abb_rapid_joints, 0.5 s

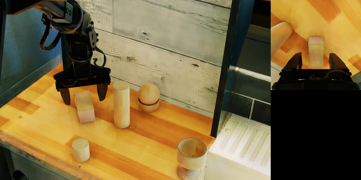R joints 25 36 0 6 45 -25, 368 180 43, 10 11 -99, -72 70 1, 56. Camera -100 -238 524, 67 43 -61, 54 -84 0
MoveAbsJ [24.9,36.4,-0.3,5.7,44.6,-24.9], vmax, fine, tool0;
g_MoveTo 56.0;

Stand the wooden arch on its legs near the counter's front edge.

MoveAbsJ [25.3,38.9,0.1,5.6,41.0,-25.5], vmax, fine, tool0;
